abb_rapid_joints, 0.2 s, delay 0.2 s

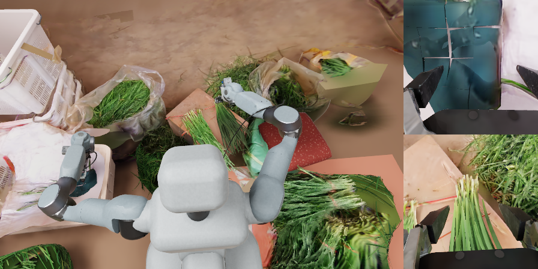R joints 28 60 -82 62 126 -35 26, 739 -193 365, 49 7 -87, 12 -99 -1, 74. L joints 23 -22 24 -66 -148 -6 -85, 352 667 261, -25 34 -91, 97 16 -21, 101. Camera -141 -15 1505, 49 -2 -87, -8 -100 -2
T_ROB_R: MoveAbsJ [27.7,59.9,-81.6,62.5,125.8,-35.4,26.5], vmax, fine, tool0;
T_ROB_R: g_MoveTo 73.9;
T_ROB_L: MoveAbsJ [22.7,-21.7,23.6,-66.4,-148.0,-5.7,-85.5], vmax, fine, tool0;
T_ROB_L: g_MoveTo 100.6;

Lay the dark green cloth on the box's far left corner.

T_ROB_R: MoveAbsJ [34.1,35.7,-83.9,93.1,116.6,-25.3,27.4], vmax, fine, tool0;
T_ROB_R: g_MoveTo 75.1;
T_ROB_L: MoveAbsJ [22.8,-22.0,23.9,-65.7,-147.9,-5.9,-84.9], vmax, fine, tool0;
T_ROB_L: g_MoveTo 49.7;
